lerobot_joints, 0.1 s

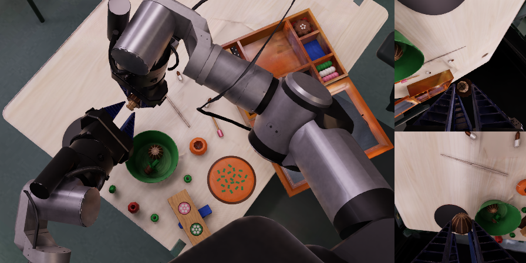R joints -67 -24 28 -59 -52 92 10, 493 -90 133, 9 12 -99, -92 -36 -13, 34. L joints -35 20 -29 -91 44 48 -34, 483 -60 130, 50 -62 -61, 85 19 50, 30. Camera 136 -16 1105, 23 -14 -96, -54 -84 0
{"right_j1.pos": -67.5, "right_j2.pos": -23.7, "right_j3.pos": 28.3, "right_j4.pos": -59.4, "right_j5.pos": -52.0, "right_j6.pos": 91.8, "right_j7.pos": 10.5, "right_grip.pos": 33, "left_j1.pos": -34.7, "left_j2.pos": 19.7, "left_j3.pos": -28.6, "left_j4.pos": -90.6, "left_j5.pos": 44.2, "left_j6.pos": 48.4, "left_j7.pos": -33.8, "left_grip.pos": 29}

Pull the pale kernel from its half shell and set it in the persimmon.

{"right_j1.pos": -67.5, "right_j2.pos": -23.7, "right_j3.pos": 28.3, "right_j4.pos": -59.4, "right_j5.pos": -52.0, "right_j6.pos": 91.8, "right_j7.pos": 10.5, "right_grip.pos": 0, "left_j1.pos": -35.2, "left_j2.pos": 19.2, "left_j3.pos": -28.8, "left_j4.pos": -90.3, "left_j5.pos": 43.7, "left_j6.pos": 48.5, "left_j7.pos": -34.2, "left_grip.pos": 0}
